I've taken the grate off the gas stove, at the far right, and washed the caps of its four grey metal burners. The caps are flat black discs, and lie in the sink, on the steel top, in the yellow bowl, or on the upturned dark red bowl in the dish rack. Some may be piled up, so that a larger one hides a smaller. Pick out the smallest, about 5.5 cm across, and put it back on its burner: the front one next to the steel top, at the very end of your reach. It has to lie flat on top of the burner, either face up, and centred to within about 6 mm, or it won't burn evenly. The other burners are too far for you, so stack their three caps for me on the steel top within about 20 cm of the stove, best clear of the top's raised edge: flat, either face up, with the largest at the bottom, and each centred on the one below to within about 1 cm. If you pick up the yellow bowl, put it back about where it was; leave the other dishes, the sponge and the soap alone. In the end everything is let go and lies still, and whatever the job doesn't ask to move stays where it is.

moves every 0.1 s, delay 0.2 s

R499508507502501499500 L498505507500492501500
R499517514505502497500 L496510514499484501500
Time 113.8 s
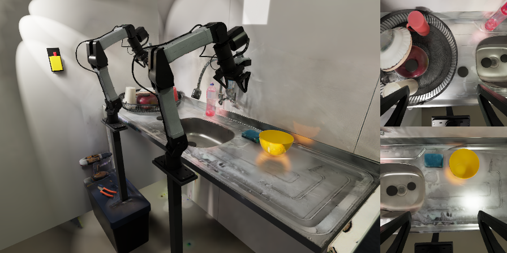C523 R547559490538589527561498421098 L436560628539587530562499422098

R498525522507503495500 L495514518499479501500
R500525528508504491500 L495515520499477501500
R505516527509505488500 L496513519500480501500
R508515527509506487500 L496511518500481501500
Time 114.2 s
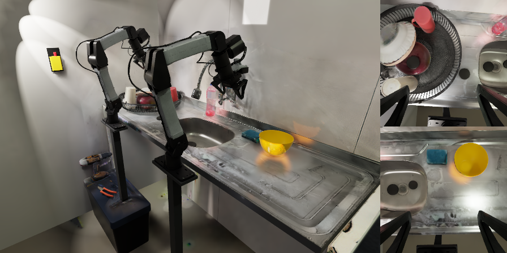C523 R544570495536589529562500421098 L435564631533588534574499432098

R509516528510506486500 L496511517500481501500
R508520530510506487500 L496512517500480501500
R507521529510504487500 L496513517500480501495
R507520529511504487500 L495514517500480501495
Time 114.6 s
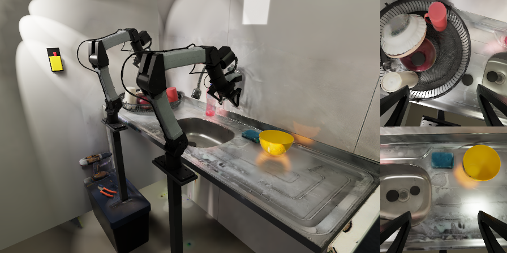C523 R542580503543584532561499421098 L434567636525589538585499447098

R506519529511503487500 L495513516501480501500
R504519529511500488500 L495514516501480501495
R503519528510498489500 L495514516501480501495
R501519527510496490500 L495514516501480501500
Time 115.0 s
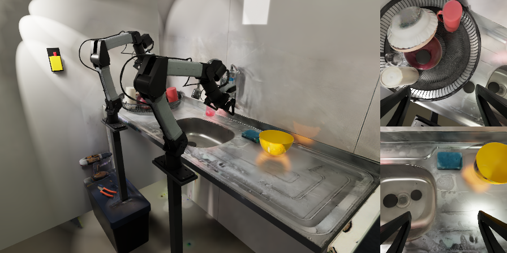C523 R539593510547580537563499422098 L433571640517589542593499463092

R498519527510494491500 L494514516501480501494
R496520528509492492500 L493515515502479501495
R495522528508491493500 L493515515502479501500
R492524529507490494500 L492516515502479501495
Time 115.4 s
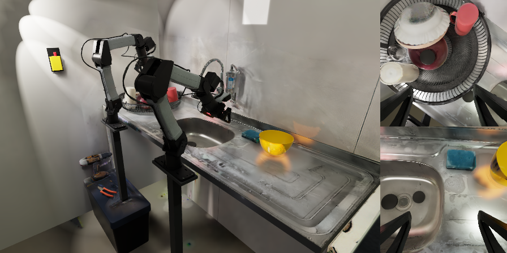C523 R536604516548576543568499427098 L433575645509589544598499481085

R489524530506489495500 L493515515502479501495
R488522532506488496500 L492516515502480502500
R487521534506490496500 L491516515502479502494
R486521535506491496500 L490517514502479502495
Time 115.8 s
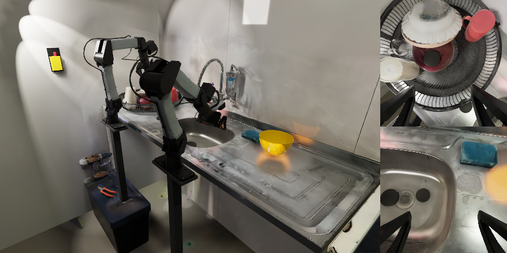C523 R531616522544576548575498434098 L432580649501589546600499499081

R485521535506492497500 L489517514503479502500
R487520535506495497500 L489517513503479503500
R488518535507498497500 L489517513503479503500
R488518536507500497500 L488517513503479503500
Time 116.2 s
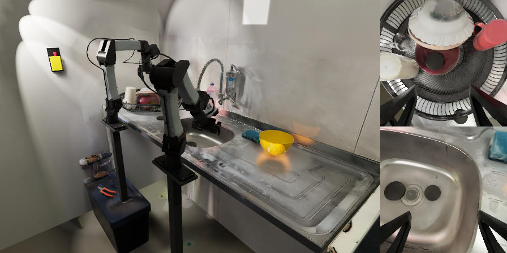C523 R525627531538576552582498443098 L431585652493589546599499517076

R489517536506501497500 L487518513503479503500
R490516537506503497500 L486518512503479504500
R491513541507503497500 L485519513503479504500
R491510544508503497500 L484523511503481505500
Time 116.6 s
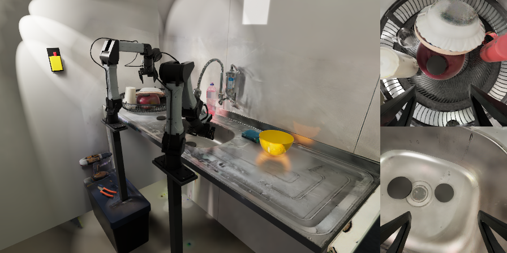C523 R518638539535578552584497447098 L430590656484588545594499535076

R490510544507503498500 L484526510503482505500
R490512542506503498500 L485528508503484505500
R488512541505502499500 L487519506503488504500
R486514540504500500500 L489510505502492504500
